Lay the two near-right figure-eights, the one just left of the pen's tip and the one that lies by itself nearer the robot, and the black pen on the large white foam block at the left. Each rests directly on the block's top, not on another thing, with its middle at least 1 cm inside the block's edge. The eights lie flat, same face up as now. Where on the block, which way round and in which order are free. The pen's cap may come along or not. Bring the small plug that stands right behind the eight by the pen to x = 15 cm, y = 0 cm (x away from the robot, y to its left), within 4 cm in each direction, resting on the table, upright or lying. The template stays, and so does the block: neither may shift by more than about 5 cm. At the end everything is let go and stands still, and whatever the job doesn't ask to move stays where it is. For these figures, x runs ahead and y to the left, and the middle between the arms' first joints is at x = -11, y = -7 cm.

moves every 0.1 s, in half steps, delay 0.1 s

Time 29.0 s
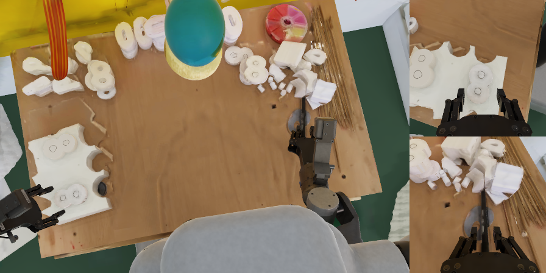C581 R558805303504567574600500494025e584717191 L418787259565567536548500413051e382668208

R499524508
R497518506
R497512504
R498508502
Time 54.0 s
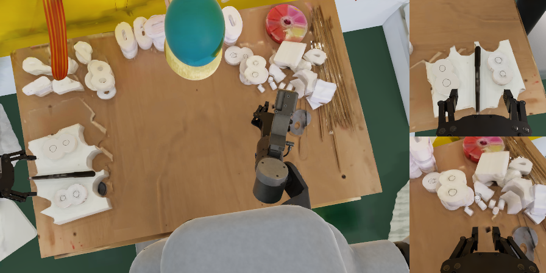C581 R539799316515567573598500480022e569726202 L406782272574567505507500400071e384679224

R516510512500510500500e517510527 L494490499
R516508512e532510531
R514504514
R507504511500502500500
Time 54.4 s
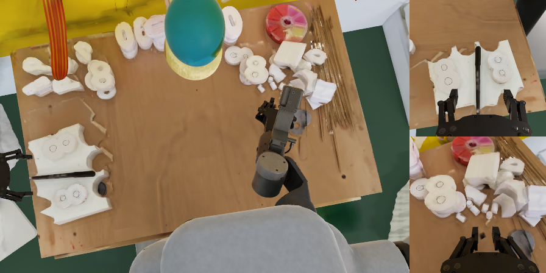C581 R542801318519567572597500475022e571728207 L405780273574567505507500400071e384678223

R509504509
R511504510e523506523
R513504508500504500500e529506526
R509502509
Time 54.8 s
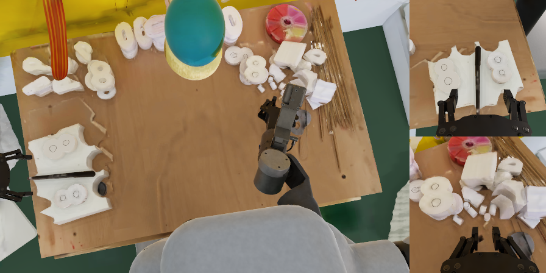C581 R544802319520568571596500473022e573729209 L405780272574567505507500400071e384678223

R501500506
hold
hold
hold
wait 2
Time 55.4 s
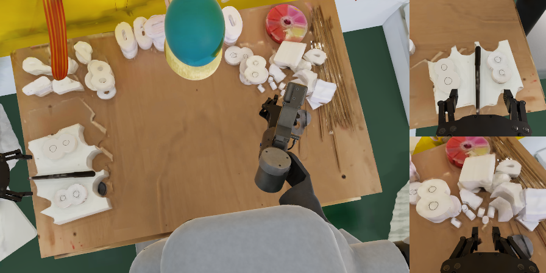C581 R545802320520567571596500473022e575729211 L405780272574567505507500400071e384678223

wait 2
R503514506
R507526511
R508532517
R509532521
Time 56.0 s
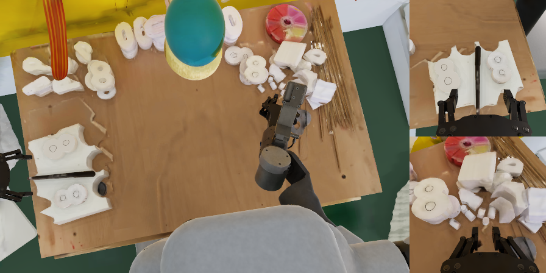C581 R545805322520567571596500473022e575730213 L405780272574567505507500400071e384678223

R509522523e509508534
R507514521e514506532
R504504517
R501504508
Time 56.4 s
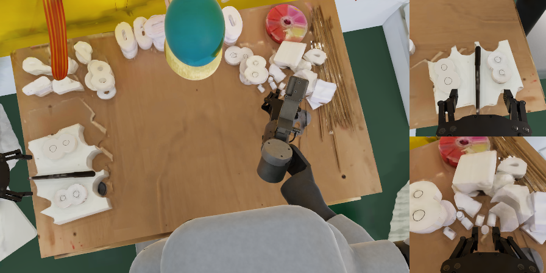C581 R547809326520567571596500472022e576731218 L405780272574567505507500400071e384678223

R499502504500500500484
R500500502500500500484
R500500502500500500491
hold
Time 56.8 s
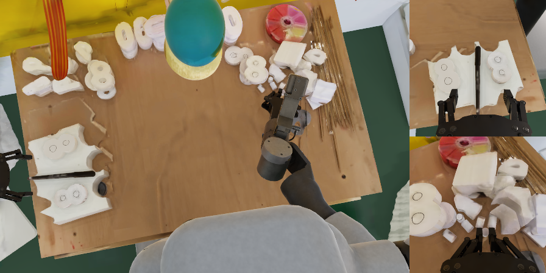C581 R547810327520567571596500472010e576731219 L405780272574567505507500400071e384678223

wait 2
R497480492
R494462485
R493456481
R493456479
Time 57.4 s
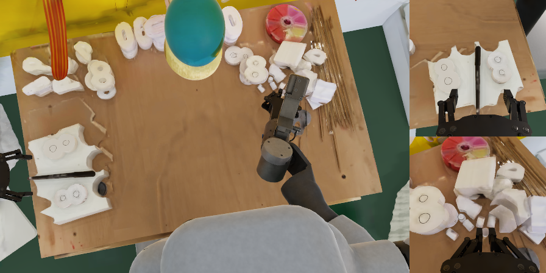C581 R547805325521567571596500472010e577730217 L405780272574567505507500400071e384678223

R498474488e518494490
R499490496e514498500
hold
hold
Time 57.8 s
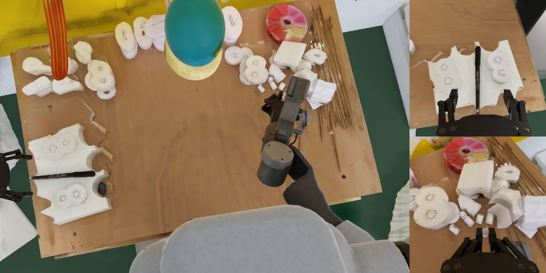C581 R546801323521568571596500472010e579729215 L405780272574567505507500400071e384678223

hold
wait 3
R481500489500496500490
R461500476500494500490
R444502466500480500490
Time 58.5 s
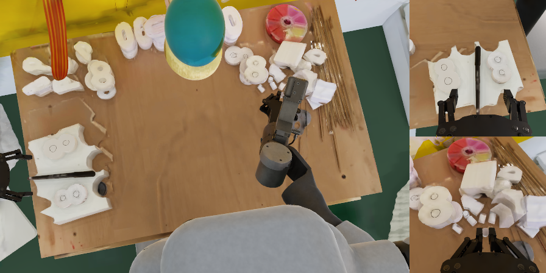C581 R544800322520567572596500474010e579729215 L405780272574567505507500400071e384678223

R437504463500470500490
R444504464500464498490
R446504466498462500490
R450504469498460500490
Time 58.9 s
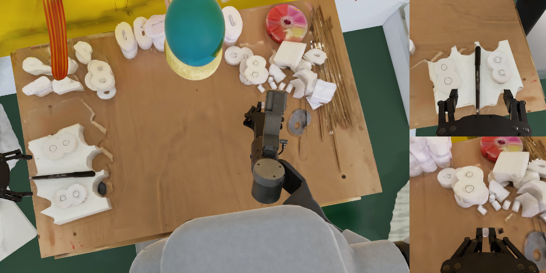C581 R532800316504567574600500494010e583728213 L405780272574567505507500400071e384678223

R450502469500460500490
R452502469500460498490
R452502469500460498490
R451500473500462500490
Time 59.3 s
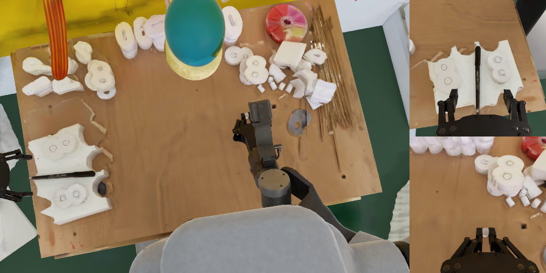C581 R522801310483567572597500523010e591726215 L405780272574567505507500400071e384678223

R451500473500462500490
R449498473500460500490
R452500471500460498490
R451500473500460498490e513496522
